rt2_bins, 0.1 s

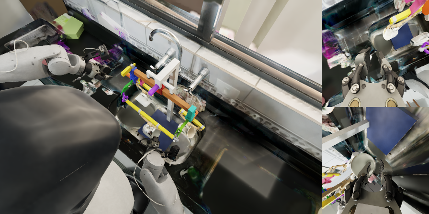R 340 26 9, 56 44 -70, -73 -15 -67, 27. L 415 367 204, 58 -27 -77, -42 -91 0, 19. Camera 149 -174 931, 35 28 -89, 62 -78 0

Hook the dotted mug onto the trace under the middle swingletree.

0 125 125 132 128 128 128 196 128 128 128 128 128 128 215
